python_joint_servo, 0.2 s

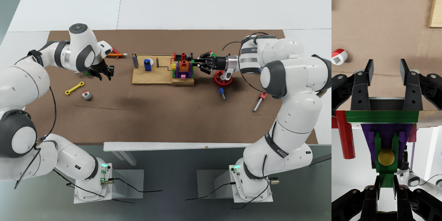R joints 3 22 -3 -124 94 90 32, 532 -137 135, 4 100 1, -100 4 0, 24. L joints -37 -20 19 -141 7 124 -16, 431 342 141, 1 -1 -100, -1 -100 1, 45. Camera -179 1 1049, 42 2 -91, 0 -100 -2
right.servo_j([0.055, 0.388, -0.048, -2.171, 1.636, 1.575, 0.561])
right.gripper.move(0.024)
left.servo_j([-0.638, -0.352, 0.327, -2.467, 0.125, 2.167, -0.281])
left.gripper.move(0.045)

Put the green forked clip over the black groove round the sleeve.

right.gripper.move(0.042)
